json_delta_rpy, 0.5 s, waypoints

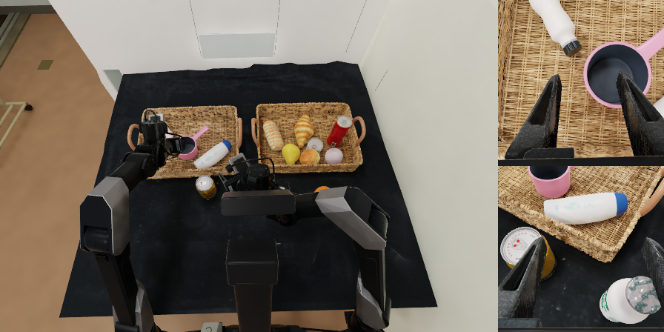R 402 46 168, 78 45 -43, 50 -87 0, 82. L 539 265 134, 72 6 -69, 8 -100 0, 50. Camera 50 9 884, 45 -2 -89, -5 -100 -1

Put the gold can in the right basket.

{"right": {"position": {"x": -23.9, "y": 87.9, "z": -60.6}, "rotation": {"roll": 1.8, "pitch": -3.2, "yaw": 5.0}, "grip": 0.89}, "left": {"position": {"x": 0.1, "y": 0.0, "z": -0.1}}}
